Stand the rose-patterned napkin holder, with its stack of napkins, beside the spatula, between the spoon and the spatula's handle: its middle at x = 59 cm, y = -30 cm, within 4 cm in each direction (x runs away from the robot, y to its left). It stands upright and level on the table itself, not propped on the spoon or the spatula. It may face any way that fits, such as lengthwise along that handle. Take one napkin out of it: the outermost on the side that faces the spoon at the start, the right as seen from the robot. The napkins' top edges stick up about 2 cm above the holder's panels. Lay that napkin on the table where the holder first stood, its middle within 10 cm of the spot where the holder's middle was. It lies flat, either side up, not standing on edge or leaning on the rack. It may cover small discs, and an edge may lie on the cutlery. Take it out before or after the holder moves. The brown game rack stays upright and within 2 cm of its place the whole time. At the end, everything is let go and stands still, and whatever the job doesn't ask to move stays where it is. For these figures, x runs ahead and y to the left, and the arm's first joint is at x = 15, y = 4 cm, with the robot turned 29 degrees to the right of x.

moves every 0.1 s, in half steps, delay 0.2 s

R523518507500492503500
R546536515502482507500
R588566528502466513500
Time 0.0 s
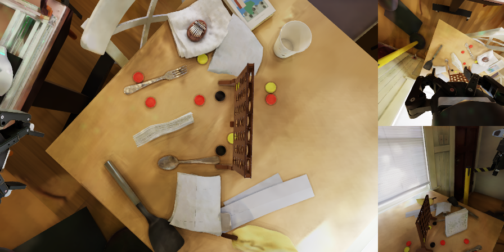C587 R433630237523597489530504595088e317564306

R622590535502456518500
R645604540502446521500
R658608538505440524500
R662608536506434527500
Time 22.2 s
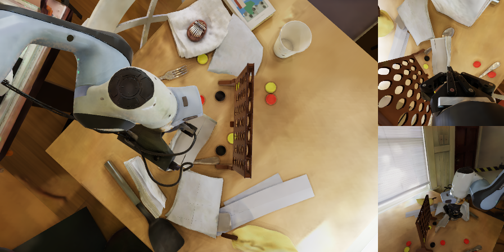C587 R492702257521597487417524551001e391568281

R422580553498500493499
R439572547500500494499
R457558539
R469548534501500493499
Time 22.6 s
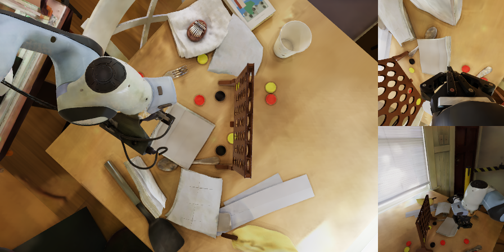C587 R480715263521597485417525550001e393569283

R477532528501500493499
R483522525503498494499
R485510522503498494529
R490500520503498494529
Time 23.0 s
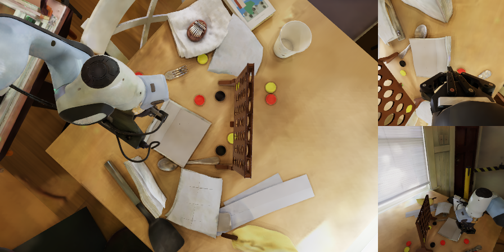C587 R477722265521597485418526551001e397571285

R491496519503498494526
R491494519501498496516
R491494519501498496507
R491494519
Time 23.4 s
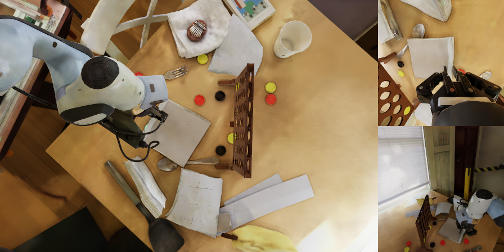C587 R477722265521597485418526551030e398572286

R491494519
R491494513
R493494507
R496492502
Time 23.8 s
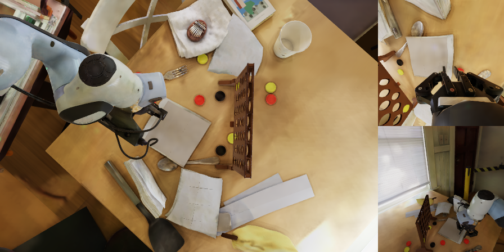C587 R476723267523596486418527550030e398572286

R499492499
R500494497
hold
hold
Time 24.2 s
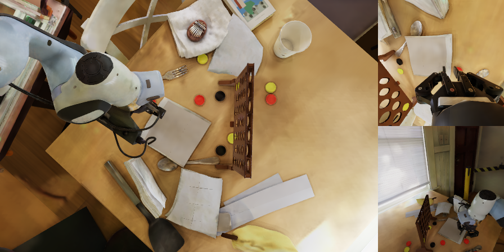C587 R476722268523596486418527550030e398571287

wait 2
R493482502
R490462505
R482428508501500501512
R475400513502500504512
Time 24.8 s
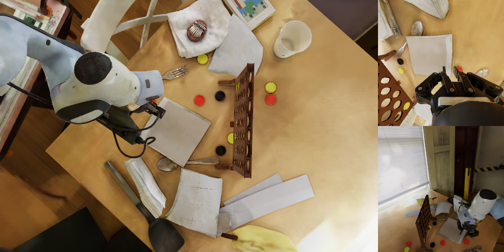C587 R476720268524596486418528550030e395569287

R468382511506500511533
R464372510508498518524
R462370512511498521540
R464372516511496521535
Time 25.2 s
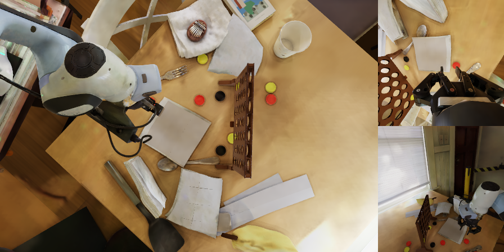C587 R474706269520597487418524552053e383563287

R471412514511496515525
R484450512508496510515
R493482507506496505506
R497502506504496504500
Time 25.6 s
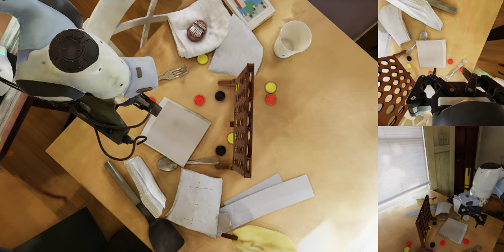C587 R470690270514599491417517553088e369558290

R500508506504496504500
R500506506504498504500
R503506506
R506504503
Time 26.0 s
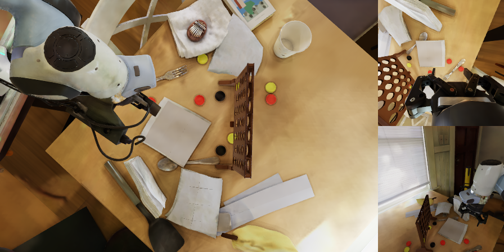C587 R469690271513599492416515552088e367558290

R507502501
R508500500
R507498498
R506498500
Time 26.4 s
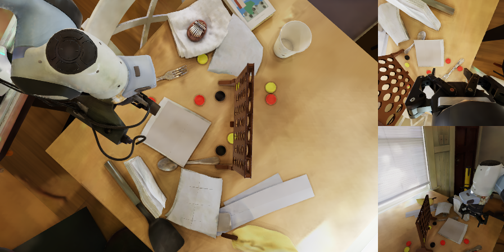C587 R469691271512599493416514552088e368558290

hold
hold
hold
hold
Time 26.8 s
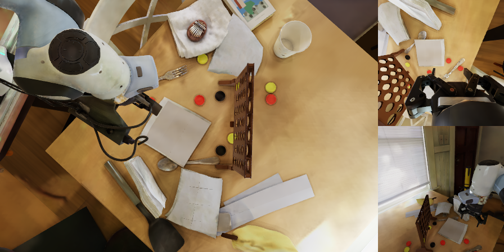C587 R469690271512599493416514552088e368558290

hold
hold
hold
hold
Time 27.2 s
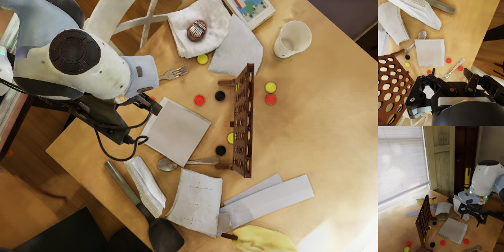C587 R469690271512599493416514552088e368558290

hold
hold
hold
hold
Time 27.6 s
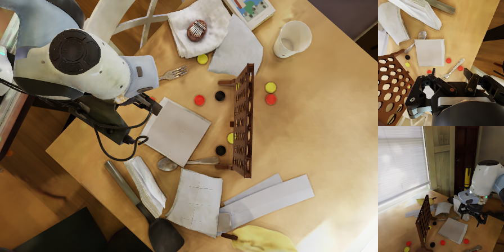C587 R469690271512599493416514552088e368558290

hold
hold
hold
hold
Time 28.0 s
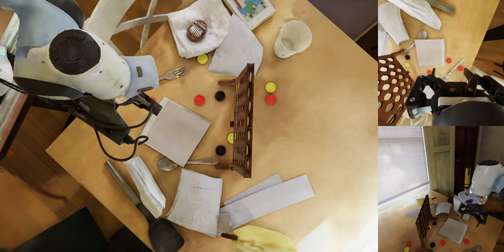C587 R469690271512599493416514552088e368558290

done
